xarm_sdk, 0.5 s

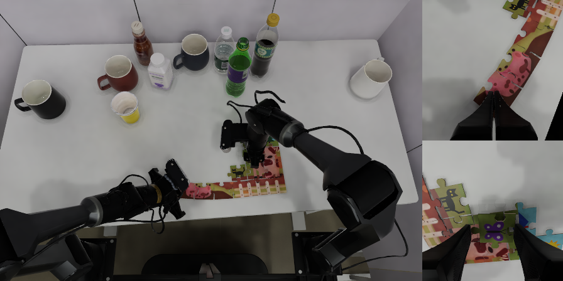R 270 -137 35, -4 -2 -100, 99 -10 -3, 55. L 166 62 14, 27 -45 -85, -84 -53 2, 0. Camera -3 -2 848, 35 -3 -94, -2 -100 2
right.set_servo_cartesian([270.3, -136.9, 34.6, -178.0, 1.1, 84.1])
right.set_gripper_position(466)
left.set_servo_cartesian([165.7, 62.3, 14.1, 178.9, -32.0, -57.1])
left.set_gripper_position(0)

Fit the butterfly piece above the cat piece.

right.set_servo_cartesian([261.6, -108.8, 31.8, -178.2, 0.3, 90.5])
right.set_gripper_position(373)
left.set_servo_cartesian([160.9, 72.2, 5.6, 178.7, -29.7, -56.7])
